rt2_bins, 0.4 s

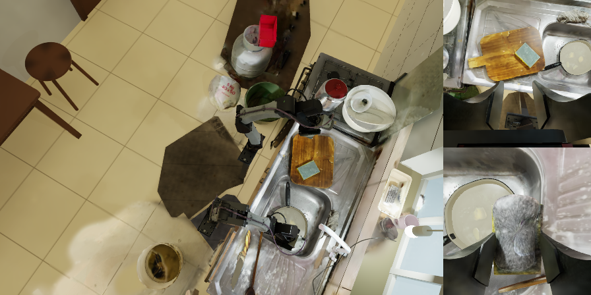R 399 -138 71, 68 0 -73, 1 -100 1, 64. L 238 309 414, 75 13 -65, 17 -99 -1, 44. Camera 111 -330 1638, -16 28 -95, 87 49 0

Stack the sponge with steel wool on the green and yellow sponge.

0 114 172 131 129 129 157 189 128 128 128 128 128 128 128
